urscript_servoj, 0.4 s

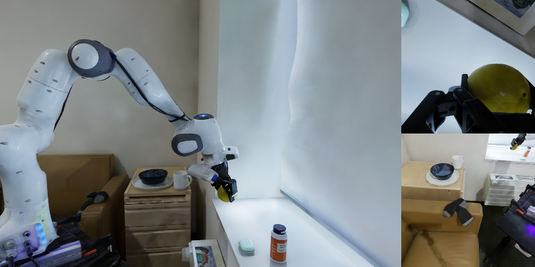R joints -42 27 4 -117 20 162 -42, 532 -415 118, 34 -9 -94, 28 96 1, 62. Camera -213 -853 482, 79 60 -13, 61 -79 1
servoj([-0.7374, 0.4709, 0.0724, -2.0408, 0.3488, 2.8212, -0.7404])
rq_move(75)

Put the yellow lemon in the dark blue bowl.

servoj([-0.6623, 0.3117, 0.0357, -2.2013, 0.3285, 2.8331, -0.6377])
rq_move(189)
